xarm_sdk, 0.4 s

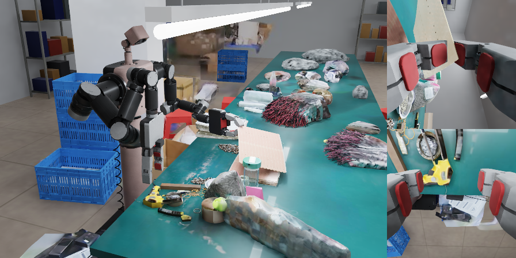R 333 -420 165, -2 1 -100, 2 -100 -1, 106. L 586 152 216, 83 -55 11, -9 5 99, 8. Camera 952 -1615 859, -32 88 -34, 94 34 0
right.set_servo_cartesian([333.0, -419.5, 165.3, -179.6, 1.4, 0.9])
right.set_gripper_position(849)
left.set_servo_cartesian([585.8, 151.9, 215.9, 83.9, -0.4, 56.8])
left.set_gripper_position(66)

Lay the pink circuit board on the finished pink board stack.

right.set_servo_cartesian([333.9, -417.5, 165.2, -179.6, 1.3, 0.9])
right.set_gripper_position(850)
left.set_servo_cartesian([579.9, 157.5, 194.4, 84.1, -0.4, 56.8])
left.set_gripper_position(63)
